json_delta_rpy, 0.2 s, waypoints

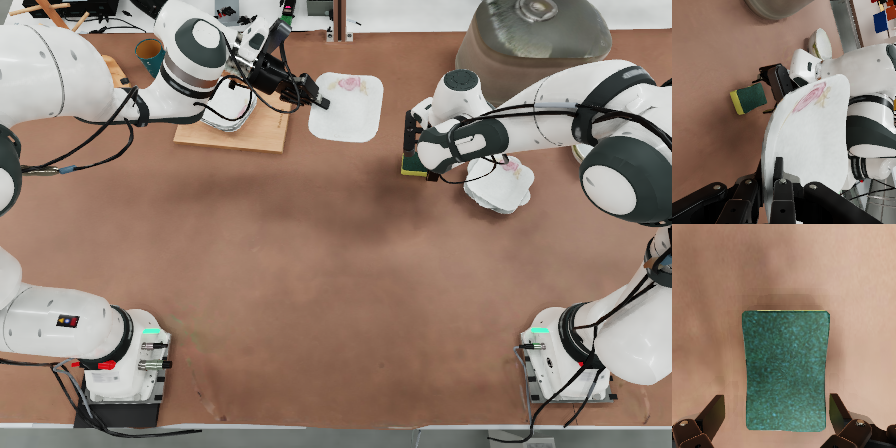R 471 -250 25, -1 -2 -100, 99 -12 -1, 89. L 479 44 294, -13 -82 -56, -35 -48 80, 10. Camera -92 7 1032, 36 1 -93, 0 -100 -1

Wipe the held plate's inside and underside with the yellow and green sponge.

{"right": {"position": {"x": 8.8, "y": 7.4, "z": -6.9}, "rotation": {"roll": 1.0, "pitch": 0.0, "yaw": -1.0}, "grip": 0.55}, "left": {"position": {"x": -0.2, "y": -0.2, "z": 0.0}, "rotation": {"roll": 0.1, "pitch": 0.0, "yaw": 0.0}, "grip": 0.00}}
